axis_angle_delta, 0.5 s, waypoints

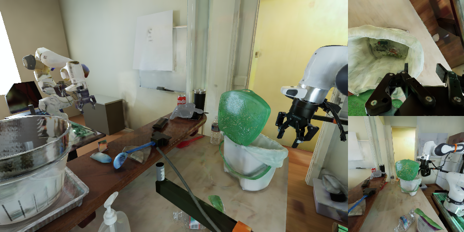R 316 -149 262, 16 7 -98, -86 50 -11, 62. Camera 259 590 580, 61 -72 -34, -76 -65 0

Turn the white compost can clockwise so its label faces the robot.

position: 1.9 0.3 -7.1; rotation: -0.04 -0.96 0.28 0.5; gripper: 6.2
